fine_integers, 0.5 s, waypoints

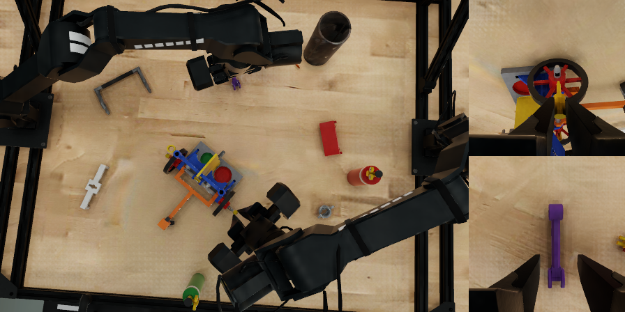R -133 -3 54, -24 -9 -97, -39 92 1, 28. L 183 31 92, -27 -42 -87, 76 -65 7, 8. Camera 148 21 756, -12 -1 -99, -7 100 0
-13303,-345,5389,5772,-28292,620,2844,18293,3097,9172,25442,11469,-6330,783

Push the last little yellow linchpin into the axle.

-13292,-343,5386,5752,-28306,637,2854,17895,2078,8647,25250,12697,-6686,0
